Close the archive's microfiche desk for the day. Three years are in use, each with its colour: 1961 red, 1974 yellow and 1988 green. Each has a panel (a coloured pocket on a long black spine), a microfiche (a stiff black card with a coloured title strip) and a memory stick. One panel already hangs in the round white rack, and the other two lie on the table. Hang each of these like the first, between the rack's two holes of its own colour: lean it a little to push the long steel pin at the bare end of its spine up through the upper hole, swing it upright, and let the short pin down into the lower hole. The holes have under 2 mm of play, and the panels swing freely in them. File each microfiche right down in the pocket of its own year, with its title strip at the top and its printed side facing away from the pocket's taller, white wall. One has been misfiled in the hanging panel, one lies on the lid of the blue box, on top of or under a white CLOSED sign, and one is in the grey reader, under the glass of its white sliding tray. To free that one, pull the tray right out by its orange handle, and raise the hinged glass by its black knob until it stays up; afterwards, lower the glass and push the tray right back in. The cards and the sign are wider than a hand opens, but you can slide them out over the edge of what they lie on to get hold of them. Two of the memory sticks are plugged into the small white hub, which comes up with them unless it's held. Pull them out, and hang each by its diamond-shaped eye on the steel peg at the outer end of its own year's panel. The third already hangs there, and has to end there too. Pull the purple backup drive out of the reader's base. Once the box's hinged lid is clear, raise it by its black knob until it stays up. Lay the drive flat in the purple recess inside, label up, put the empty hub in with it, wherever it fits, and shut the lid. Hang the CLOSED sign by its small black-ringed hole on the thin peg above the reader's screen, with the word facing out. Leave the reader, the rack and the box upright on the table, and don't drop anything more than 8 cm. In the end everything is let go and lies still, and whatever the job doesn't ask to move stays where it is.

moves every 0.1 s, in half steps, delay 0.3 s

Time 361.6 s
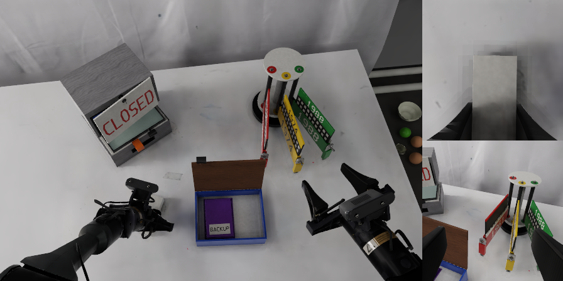C562 R550656316459524588591500542077 L456731320513593534595498469034

hold
R529500510500514500500 L502472498
R558500519500526502500 L504446498
R595500528500542502500 L545422493494496497490
R615500530500552504500 L584414490491494493490
R600500522500544502500 L613414479487488492490
R577500513500534504500 L622416471485484494490
R544502505500520502500 L631436466484478498490
R522502503500510502500 L633454464486476502490
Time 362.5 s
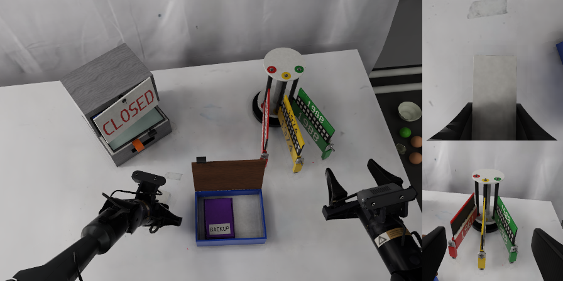C562 R564656321480524595598500520077 L464720320514594532596496471034

R508502501 L636480474489474505490
R504502500 L637494482495472507490
R504502500 L633504500503468508490
R504502500 L630508512511466507490
L597526518513470506490
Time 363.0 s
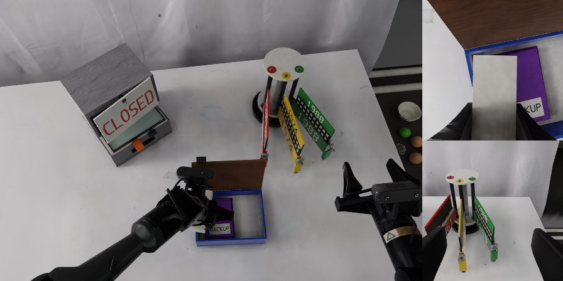C562 R571656322491524597600501509077 L494709316511596527599493484034

L566540518513476506490
L531550510507486505490
L507552507503490504490
L500532504
L500514502
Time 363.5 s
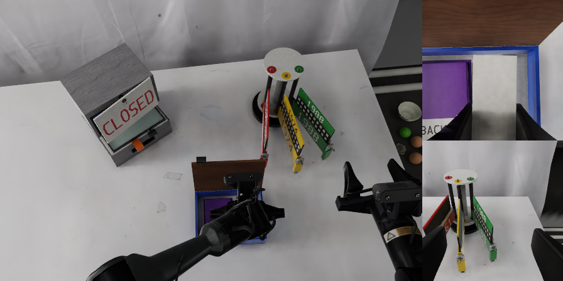C562 R571656322491524597600501509077 L517714317503594535600497500034

L498504500
hold
L496500500
L496500500
L496500500
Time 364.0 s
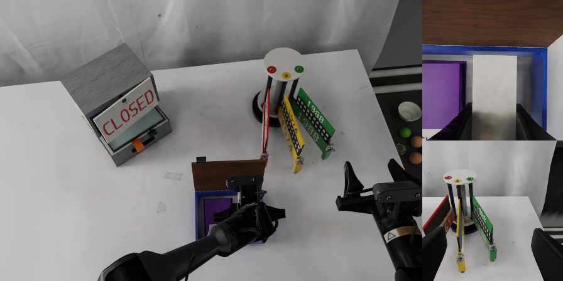C562 R572656322492524597600501508077 L518720318500593536600499505034

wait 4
L500510496498500500490
L501522494
L503528494496502500490
L502532496
L502524498
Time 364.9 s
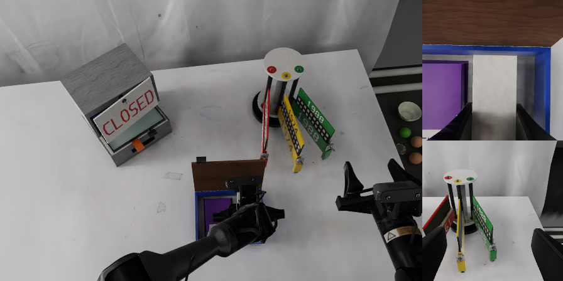C562 R572656322492524597600501508077 L517721318499593536600499505034

L504514498
L504506498500500498514
L504504498500500498510
L504504498500500500508
hold
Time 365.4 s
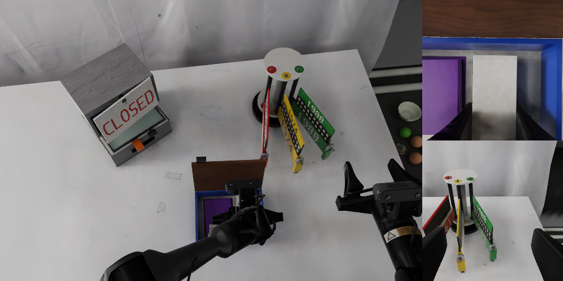C562 R572656322492524597600501508077 L517725318499594535600500504034

hold
hold
hold
hold
hold
hold
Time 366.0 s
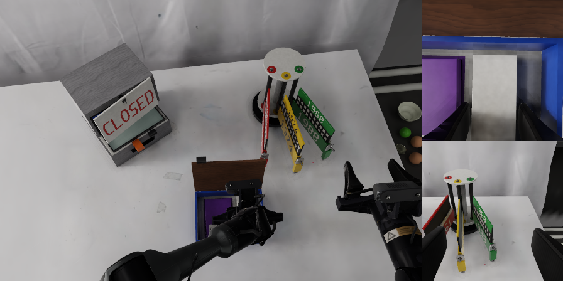C562 R572656322492524597600501508077 L517725318499594535600499504043

hold
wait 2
L498476496
L497454492
L493432491502500500500
L491414493504500498500
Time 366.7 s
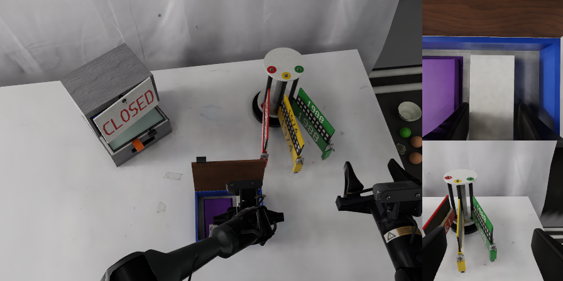C562 R572656322492524597600501508077 L518725318499593536600499504043

L473402505514500500500
L453398519524500501500
L434392530534500502500
L421390539540500503500
L415388540542498503506
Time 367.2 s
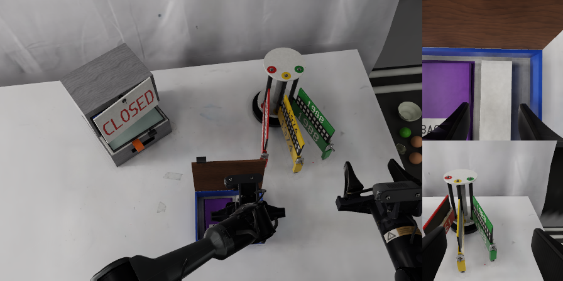C562 R572656322492524597600501508077 L516712318499592540600499505043

L412386544542498501506
L419392539540498499500
L425400533538500499500
L445426524530500500500
L458446517522500499500
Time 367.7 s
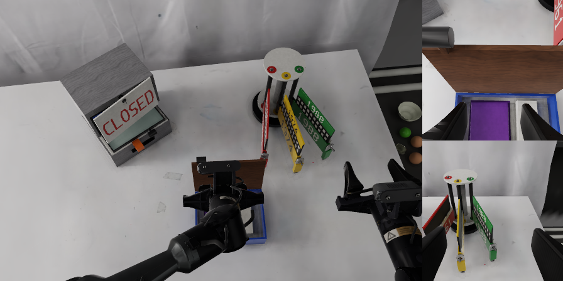C562 R572656322492524597600501508077 L501689325497578563600501504048

L477470509512500499500
L487486505506500499500
L494494501
L494496499
L494496499
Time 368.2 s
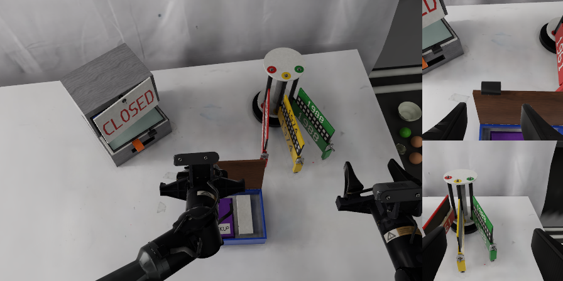C562 R572656322492524597600501508077 L492677329497566575600500504048

L494498499
L496498502
hold
hold
hold
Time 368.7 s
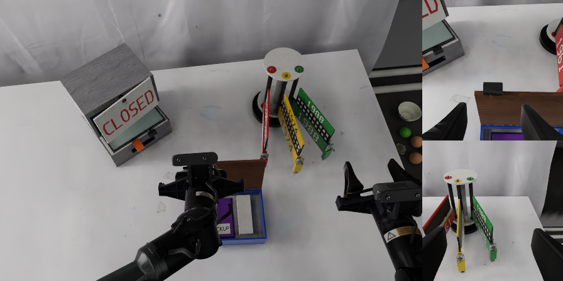C562 R572656322492524597600501508077 L492676329497565576600499504048

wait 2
L498512516
L498526534
L499534542
L501542544
L502536532
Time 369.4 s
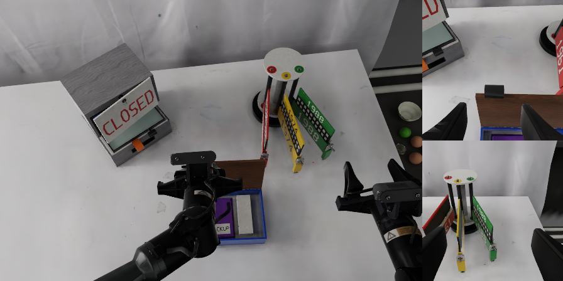C562 R572656322492524597600501508077 L491676330498565576600498504048

L503530525
L504520515
L503514508
L503510504
L502508502
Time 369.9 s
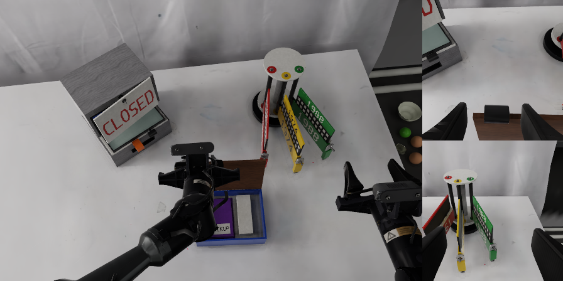C562 R572656322492524597600501508077 L490681337498565576600498504048

L502508502500500500495
L502508502500500500495
L502508502500500500492
L500506500500500502492
L500504500500500502492
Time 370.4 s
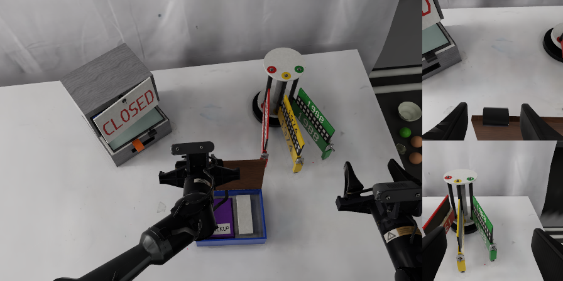C562 R572656322492524597600501508077 L491682338498564576600498504046

L500502500500500500492
L500500500500500500492
L500500500500500500492
L500500500500500500492
L500500500500500500492
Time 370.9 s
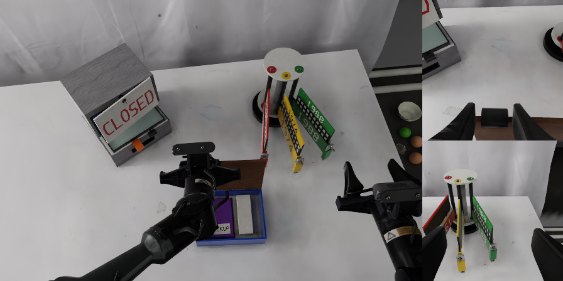C562 R572656322492524597600501508077 L491683338498564576600498504032

L500500500500500500492
L498500500500500500492
L498500500500500500495
L498500500500500500495
L501500474494500501506
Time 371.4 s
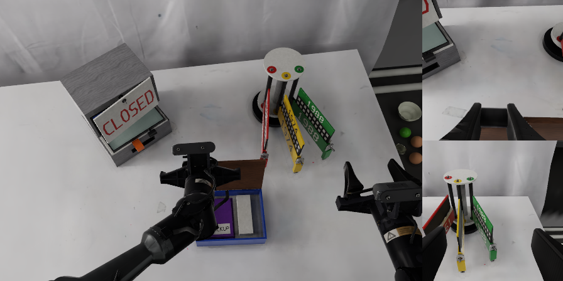C562 R572656322492524597600501508077 L491683338498564576600498504022

L502498450488500501500
L501502426482500500500
L503506412478500499500
L503516408476500499500
L503524408476500499500
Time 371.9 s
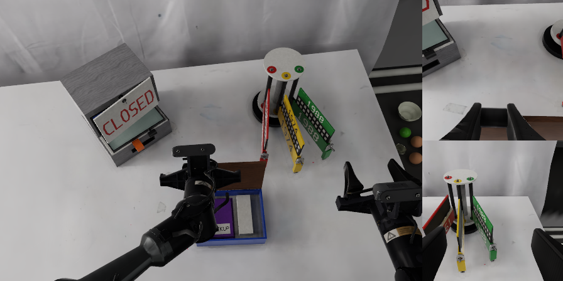C562 R572656322492524597600501508077 L491683335498566575600498504022

L503534410476500499500
L503542412476500499500
L504550418476500499500
L503556422476500499500
L502564430476500499500
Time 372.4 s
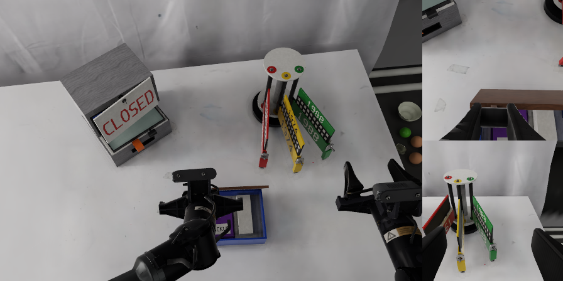C562 R572656322492524597600501508077 L492686318499576565600498504022

L502570434476500499500
L503576442476500499500
L502578450476500499500
L503582458476500499500
L502584466478500499500
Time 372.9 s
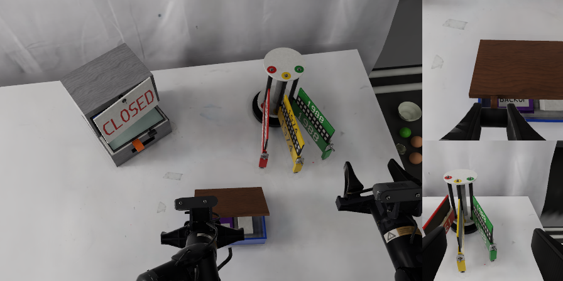C562 R572656322492524597600501508077 L492697304499585553600499504022

L503580476480500500500
L502576484480500500500
L501560492484500500500
L500548496488500499500
L500528498492500499500
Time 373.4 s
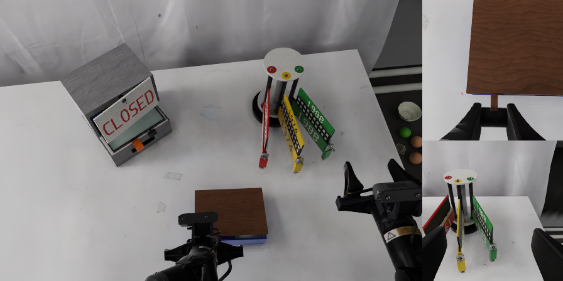C562 R572656322492524597600501508077 L493713296499592540600499504022

L500514498
L500504498
hold
hold
L500502500498500500514
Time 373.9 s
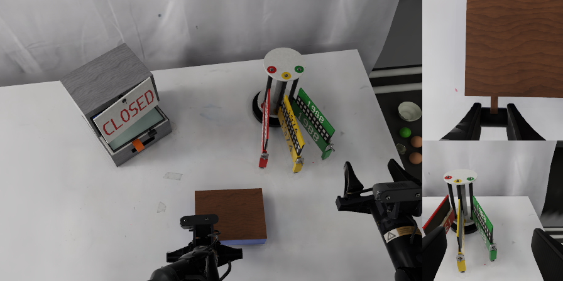C562 R572656322492524597600501508077 L493720296500594534600499504022

L500502500498498500512
L500502498500498500507
hold
hold
hold
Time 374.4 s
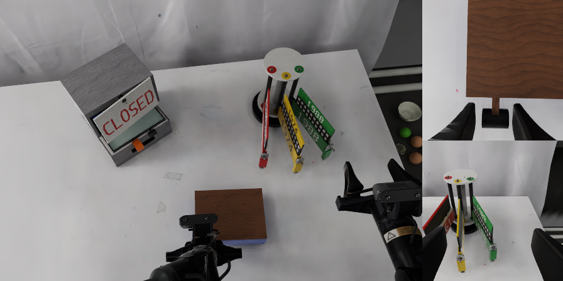C562 R572656322492524597600501508077 L492720296499594534600499504033

hold
hold
hold
hold
L501480494
L499458490
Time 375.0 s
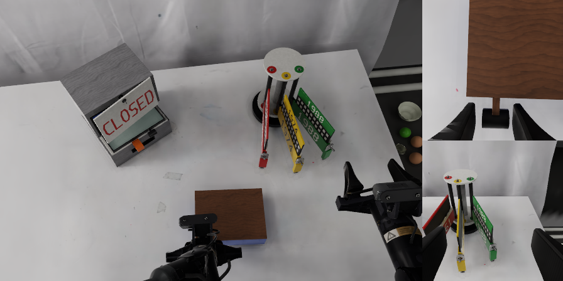C562 R572656322492524597600501508077 L492720296499594534600499506033

L500438486
L502424484
L500420482
L496418481
L487402478
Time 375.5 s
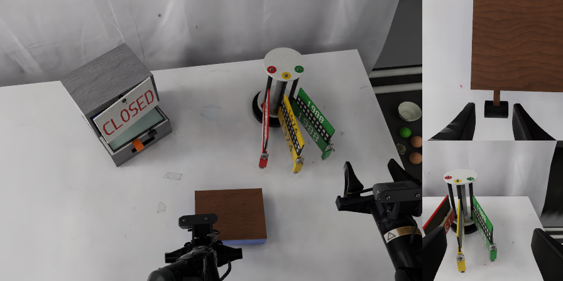C562 R572656322492524597600501508077 L492715295499594534600500505033

L479384473
L479396475
L481416477
L488450484
L495474489
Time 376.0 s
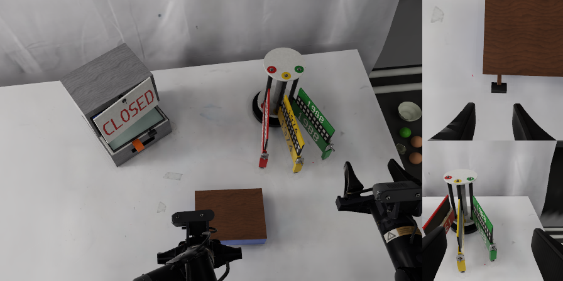C562 R572656322492524597600501508077 L490697291499594535600499506033

L499486492
L501490494
L503490494
L502490496
L502490496
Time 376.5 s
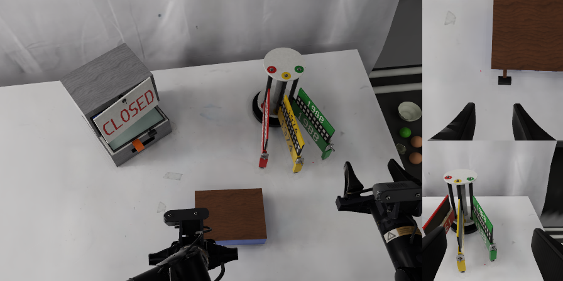C562 R572656322492524597600501508077 L488690290498594535600500506033

L500494498
L500496500
hold
hold
hold
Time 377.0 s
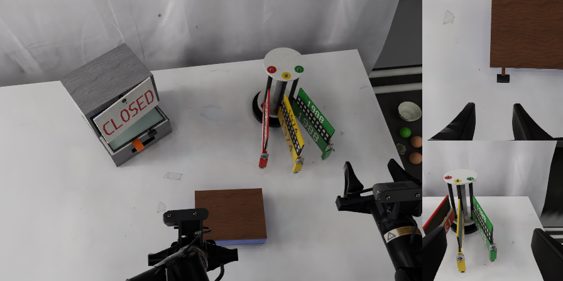C562 R572656322492524597600501508077 L489689289500594534600499505033

hold
hold
hold
hold
hold
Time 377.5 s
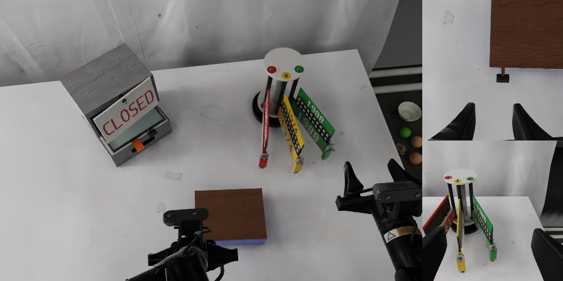C562 R572656322492524597600501508077 L489689289500594534600498505033

hold
hold
hold
hold
hold
